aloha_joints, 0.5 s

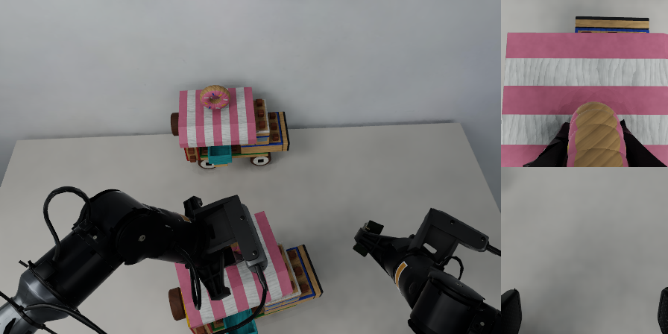R joints 50 57 -43 -40 63 96, 232 -223 211, 64 -12 -76, -46 -86 -24, 78. L joints -40 78 -73 -18 62 37, 215 33 250, 16 -48 -86, -96 -28 -2, 22. Camera 14 15 800, 54 -3 -84, -5 -100 0
[-0.702, 1.363, -1.276, -0.309, 1.084, 0.653, 0.22, 0.865, 0.992, -0.753, -0.705, 1.106, 1.676, 0.79]

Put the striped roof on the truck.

[-0.731, 1.326, -1.175, -0.335, 1.045, 0.679, 0.00, 0.865, 0.992, -0.753, -0.705, 1.106, 1.676, 0.80]
